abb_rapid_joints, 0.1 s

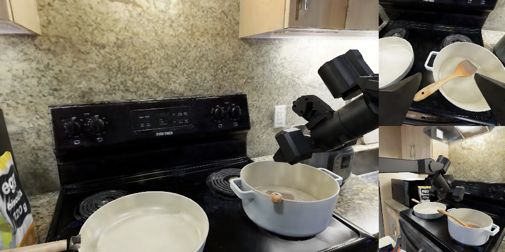R joints 1 70 72 -43 -1 0, 352 10 218, 76 4 -65, 4 -100 -1, 86. Camera 10 430 417, 87 -43 -26, -45 -89 -2
MoveAbsJ [1.1,69.9,72.3,-43.5,-1.2,-0.4], vmax, fine, tool0;
g_MoveTo 86.0;

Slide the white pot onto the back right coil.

MoveAbsJ [1.9,71.5,73.0,-43.0,-0.1,1.0], vmax, fine, tool0;
